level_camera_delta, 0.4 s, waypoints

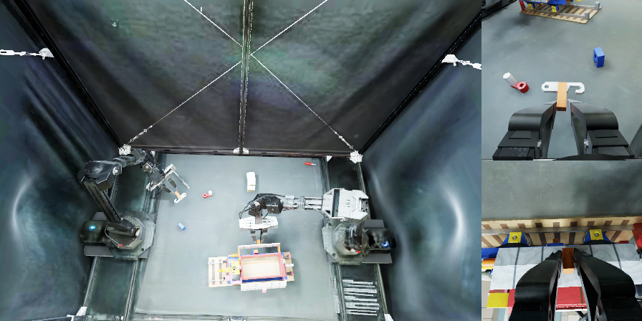R 101 1148 204, 4 86 -50, 100 -1 7, 12. L -270 1166 425, 63 56 -54, -73 19 -65, 11. Camera 1235, 2 89 45, 100 -2 0

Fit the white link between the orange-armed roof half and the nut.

R501498500500500501488 L535464452527510475489
